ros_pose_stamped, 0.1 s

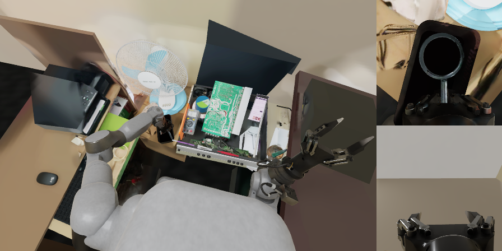R 333 -345 620, 43 -33 84, -18 -94 -28, 88. L 497 223 -206, 6 -16 -99, 62 -76 16, 12. Camera 100 -7 1028, 36 8 -93, 23 -97 0
right_pose: {position: {x: 0.3334, y: -0.3446, z: 0.6201}, orientation: {x: 0.235, y: -0.161, z: 0.957, w: 0.053}}
right_gripper: {position: 0.0878}
left_pose: {position: {x: 0.4974, y: 0.2228, z: -0.2060}, orientation: {x: 0.939, y: 0.332, z: 0.003, w: 0.085}}
left_gripper: {position: 0.0118}

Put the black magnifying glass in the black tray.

right_pose: {position: {x: 0.3334, y: -0.3445, z: 0.6200}, orientation: {x: 0.236, y: -0.160, z: 0.957, w: 0.053}}
left_pose: {position: {x: 0.4963, y: 0.2249, z: -0.2128}, orientation: {x: 0.939, y: 0.333, z: 0.003, w: 0.082}}
left_gripper: {position: 0.0000}
